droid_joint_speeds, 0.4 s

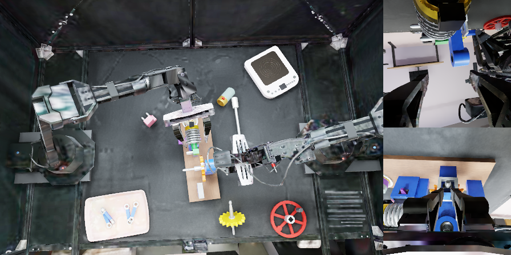R joints 11 -7 37 -8 30 13, -60 -86 115, -3 49 -87, -99 -11 -2, 10. L joints 23 23 -3 -56 85 -62, 9 6 192, -80 -21 -56, 20 -98 8, 54. Camera -158 24 1053, 23 -1 -97, -4 -100 0

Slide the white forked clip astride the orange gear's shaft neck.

[0.00, 0.05, 0.04, -0.02, -0.09, 0.02, 1.00, 0.00, 0.00, 0.00, 0.00, 0.00, 0.00, 0.01]
